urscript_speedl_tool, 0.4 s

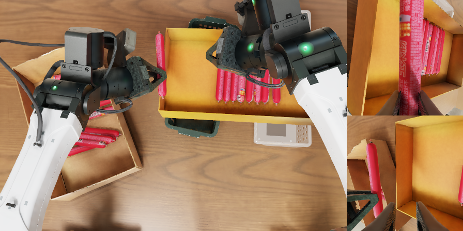R 25 619 253, -59 76 28, 78 63 -5, 21. L -89 661 229, 66 68 32, 69 -71 8, 16. Camera 875, -9 97 22, 100 9 0

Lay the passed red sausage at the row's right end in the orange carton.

speedl(in_tool([-0.004, -0.017, 0.044, 0.06, 0.00, 0.02]), a=5) # right
rq_move(202) # right
speedl(in_tool([-0.009, 0.032, 0.027, -0.11, -0.05, 0.07]), a=5) # left
rq_move(229) # left
